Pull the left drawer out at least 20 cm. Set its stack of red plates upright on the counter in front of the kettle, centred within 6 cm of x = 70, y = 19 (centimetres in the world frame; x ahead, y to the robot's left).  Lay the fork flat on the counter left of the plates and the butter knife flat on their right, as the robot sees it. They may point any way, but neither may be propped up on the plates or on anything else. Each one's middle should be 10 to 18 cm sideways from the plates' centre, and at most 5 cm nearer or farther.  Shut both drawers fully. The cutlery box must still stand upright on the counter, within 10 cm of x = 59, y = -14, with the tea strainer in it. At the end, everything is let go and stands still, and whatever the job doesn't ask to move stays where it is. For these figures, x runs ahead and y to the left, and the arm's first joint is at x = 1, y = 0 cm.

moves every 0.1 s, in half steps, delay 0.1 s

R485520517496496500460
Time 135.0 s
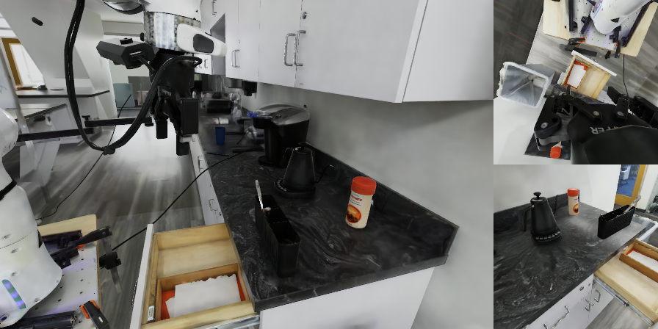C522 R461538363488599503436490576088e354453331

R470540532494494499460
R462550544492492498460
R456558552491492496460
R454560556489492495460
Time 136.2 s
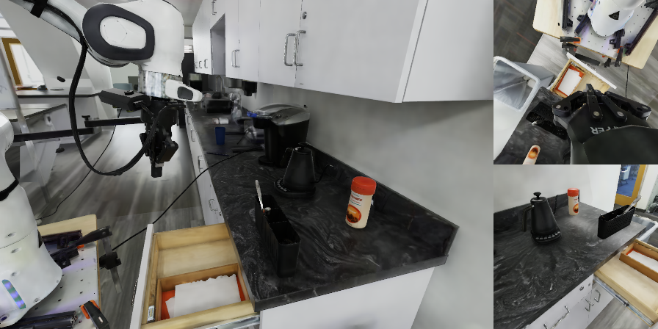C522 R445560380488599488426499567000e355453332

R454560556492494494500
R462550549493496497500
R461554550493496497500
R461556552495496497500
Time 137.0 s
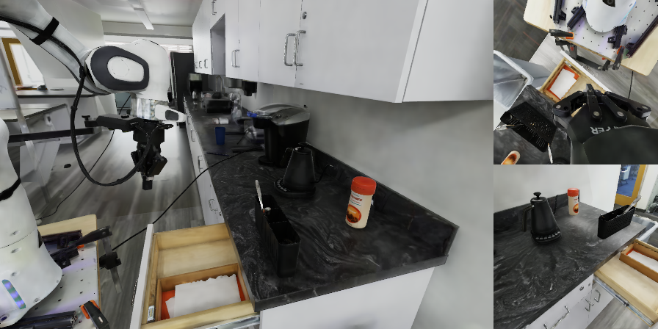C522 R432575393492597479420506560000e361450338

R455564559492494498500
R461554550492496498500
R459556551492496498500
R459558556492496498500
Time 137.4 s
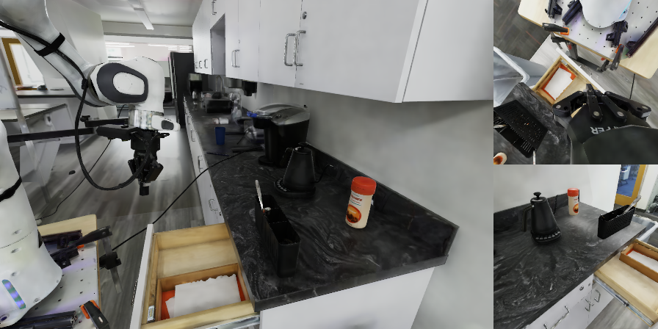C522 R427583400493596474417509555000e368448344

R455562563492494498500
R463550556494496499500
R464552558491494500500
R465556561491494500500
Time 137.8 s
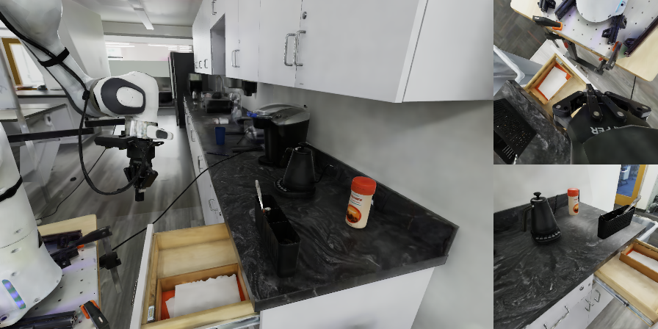C522 R420591406495595470415512552000e374448353

R461562566490492498500
R470554556492494498500
R466556559490494498500
R465558561490494498500
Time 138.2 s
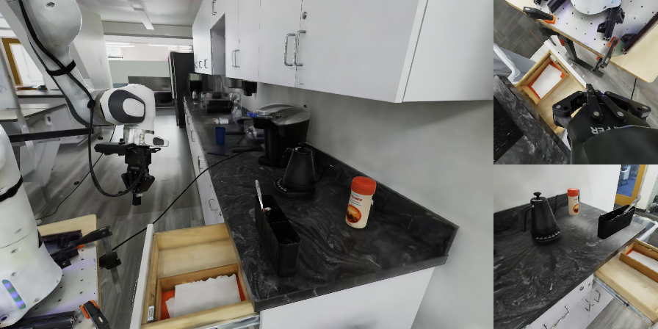C522 R414598412496594466413514548000e381449362

R460564568490492498500
R464556558492494498500
R464562558492494498500
R467568557490492498500
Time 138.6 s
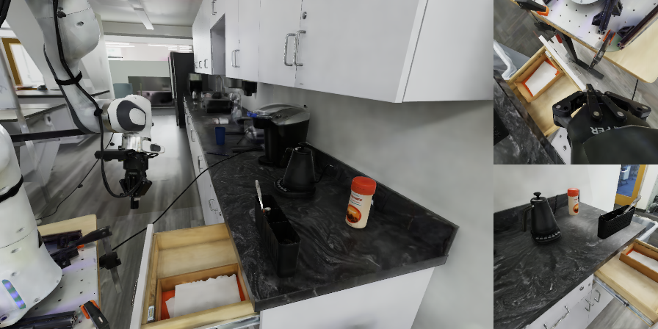C522 R408607419499592461411517543000e389452374

R463574562489490495500
R469564554493492497500
R474572547491492496500
R482580540490490493500
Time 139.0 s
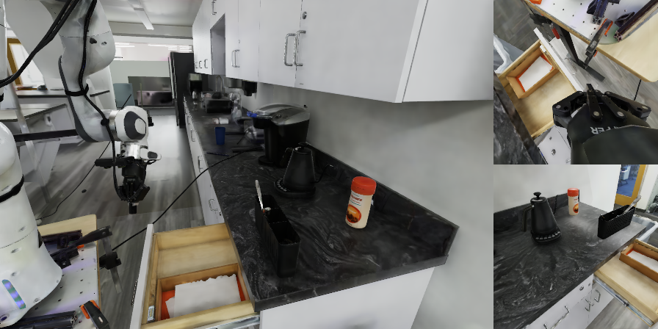C522 R403616425502590457409519537000e396459386

R485592537489488491500
R490578531491490491500
R495586524492488490500
R504590520492486488500
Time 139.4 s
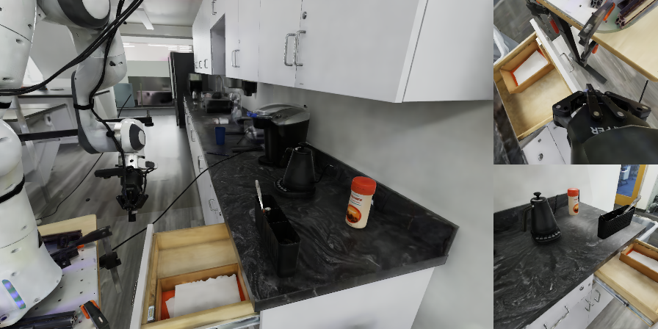C522 R399626428507588453407523529000e399467398

R510598518491484485500
R508584517494488489500
R526582521496486485500
R547578526497482479500
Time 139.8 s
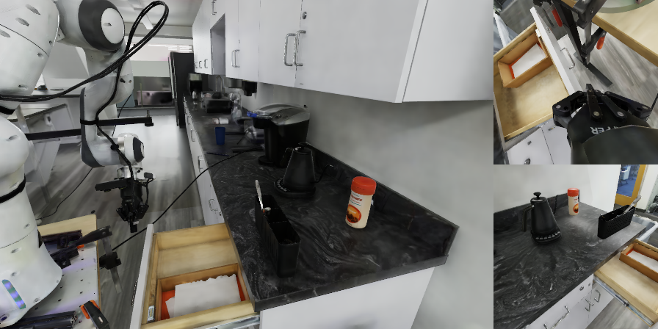C522 R399637429514585450406528521000e400476407

R559572529497482477500
R573552533500482476500
R586532538503484475500
R601514540504484473500
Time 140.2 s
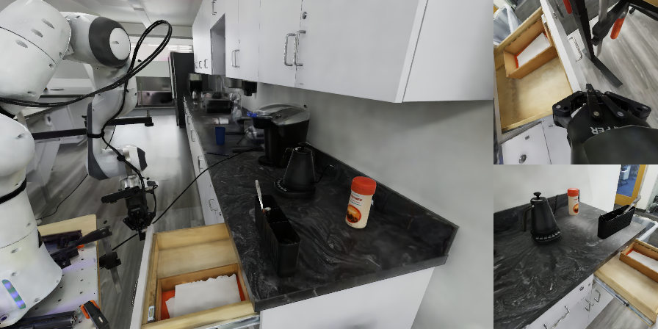C522 R406647431527583450408537511000e399485415

R591504537504488478500
R601498540504488478500
R607498540505486476500
R614496544504484473500
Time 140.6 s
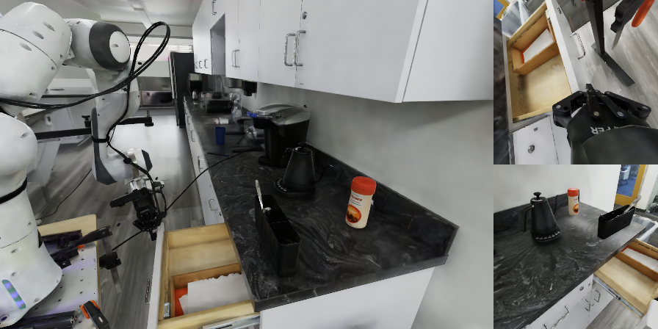C522 R416649434536581453410544506000e397488417

R591496537504488478500
R594496539505488476500
R598494541503486475500
R608494543504484471500
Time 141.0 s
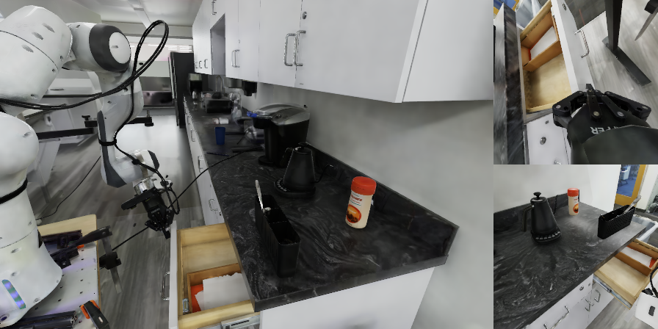C522 R428649437546578457414551501000e397489418

R589494537504486478500
R594494539505486476500
R600492542505486476500
R610494544504484471500
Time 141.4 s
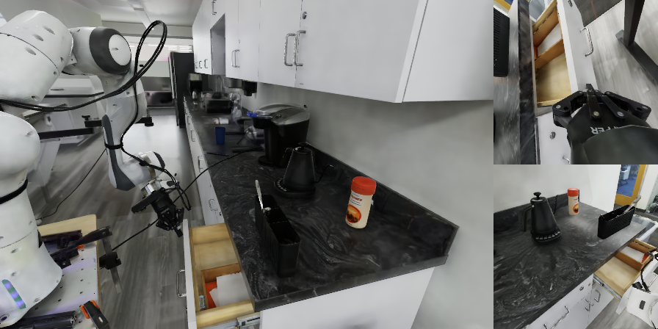C522 R439649440555574461419558496000e396492420

R590494539504488478500
R595492542505486476500
R602492542505484476500
R609492546506482472500
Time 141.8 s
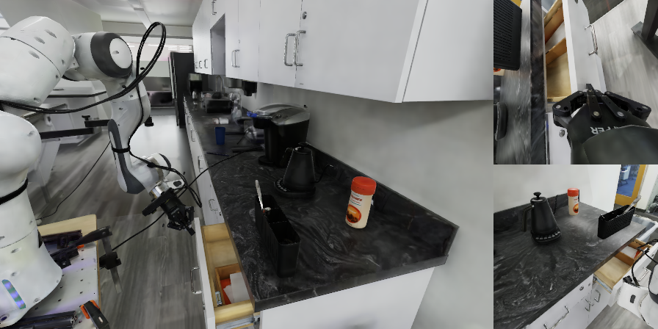C522 R450649443563569465424565491000e396495421

R590494539506486478500
R593494541506486477500
R599494543506486477500
R603494545506484477500
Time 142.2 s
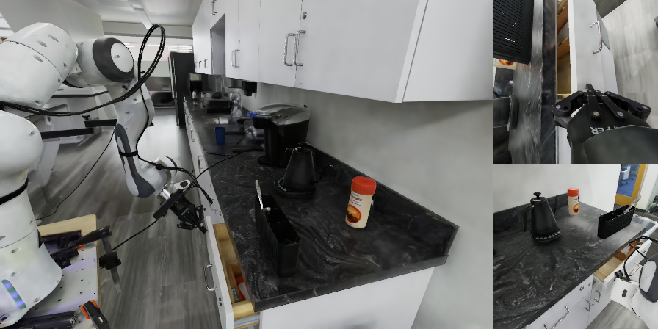C522 R461649446571563470431572487000e396499423

R584494538505488480500
R579494539504490482500
R571494537502492486500
R566494535502492486500
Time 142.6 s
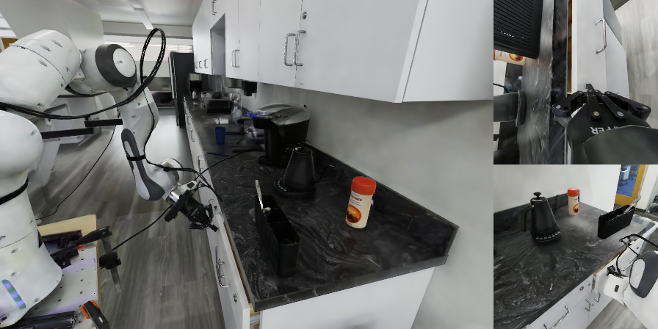C522 R471649449577558474437576484000e397503424

R556494532503492488500
R552494531502492490500
R547494528502494490500
R543496526502494492500
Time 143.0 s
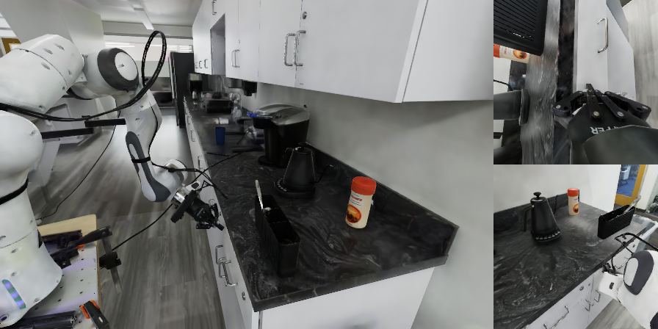C522 R477649450580555476440578483000e398506425

R543496526502494492500
R542496524502494492500
R546494525502494492500
R552492526502494492500
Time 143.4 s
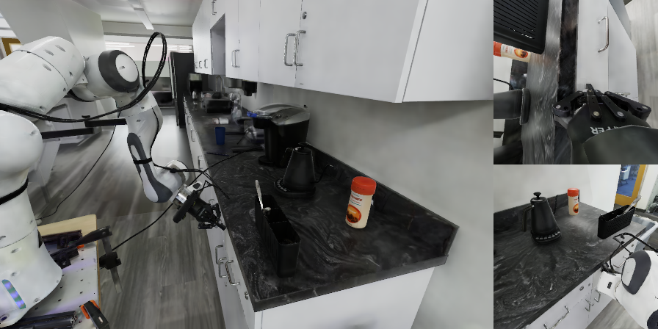C522 R478649451580555476441579482000e398507425

R552492526502494492500
R552492526502494492500
R552492526502494492500
R552492526502494492500
R552492526502494492500
R552492526502494492500
R552492526502494492500
R552490526502494492500
R523490537505492494534
R494490546507488494534
R488490550510488493532
